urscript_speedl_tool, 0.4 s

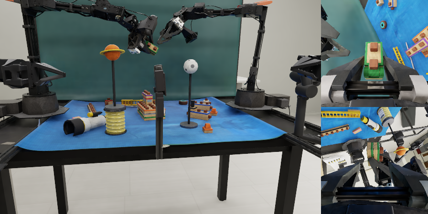R 9 -74 1071, -55 64 -54, 43 -34 -84, 53. L -46 -34 1031, 53 59 61, -34 80 -49, 31. Camera 274, 0 22 98, 100 0 0

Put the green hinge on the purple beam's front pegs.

speedl(in_tool([0.013, 0.002, -0.034, 0.01, 0.04, -0.15]), a=5) # right
rq_move(11) # right
speedl(in_tool([-0.003, 0.000, -0.042, -0.06, -0.04, 0.01]), a=5) # left
rq_move(165) # left
